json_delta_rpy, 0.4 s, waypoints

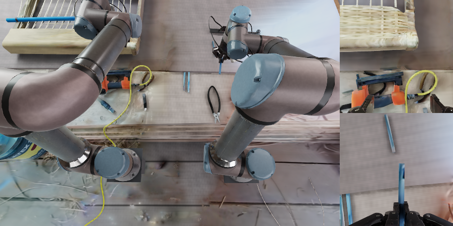R 556 -219 152, 2 -2 -100, -17 -99 2, 9. L 569 331 250, 2 0 -100, -4 -100 -1, 87. Camera -35 57 999, 32 1 -95, 1 -100 0

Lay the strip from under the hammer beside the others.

{"right": {"position": {"x": -91.5, "y": 113.7, "z": -63.0}, "rotation": {"roll": 0.7, "pitch": -0.7, "yaw": 6.4}, "grip": 0.00}, "left": {"position": {"x": 0.1, "y": 0.2, "z": 0.1}, "grip": 1.00}}
